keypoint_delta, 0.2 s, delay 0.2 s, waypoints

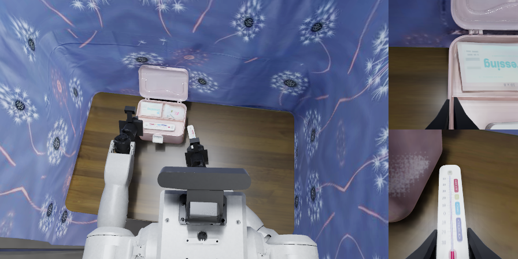R -4 1397 462, -13 56 82, 99 -1 16, 31. L -265 1276 551, 9 60 80, 99 0 -11, 4. Camera 1411, 0 93 36, 100 0 0

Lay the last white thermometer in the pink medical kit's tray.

R508459504508500503491500500 L504500500493500501502500500
